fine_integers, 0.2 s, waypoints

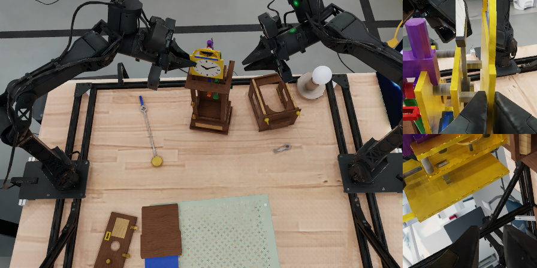R 189 -96 362, -31 91 -29, -31 -39 -87, 14. L 197 43 368, -19 -95 -25, -98 21 -4, 3. Camera -287 1 1009, 41 3 -91, -1 -100 -4
18902,-9570,36221,-18990,982,5187,1362,19674,4275,36775,12001,-15283,9700,297

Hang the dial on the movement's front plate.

18889,-9595,36192,-19007,959,5192,1367,20179,4183,36734,12154,-15060,9404,0
